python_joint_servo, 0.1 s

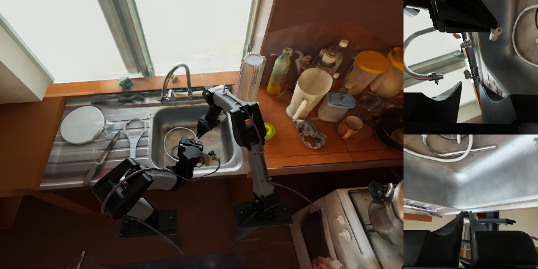R joints 19 136 109 -69 -24 66, 364 1 204, -21 36 -91, -75 -66 -8, 9. L joints -48 85 20 39 -36 81, 312 70 266, 92 -16 -36, -33 19 -93, 29. Camera -162 12 1085, 52 -2 -86, -8 -100 -2
right.servo_j([0.334, 2.371, 1.902, -1.197, -0.423, 1.148])
right.gripper.move(0.009)
left.servo_j([-0.842, 1.483, 0.355, 0.673, -0.620, 1.419])
left.gripper.move(0.029)

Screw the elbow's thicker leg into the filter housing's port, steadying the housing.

right.servo_j([0.331, 2.326, 1.905, -1.198, -0.453, 1.228])
right.gripper.move(0.000)
left.servo_j([-0.852, 1.593, 0.318, 0.828, -0.582, 1.582])
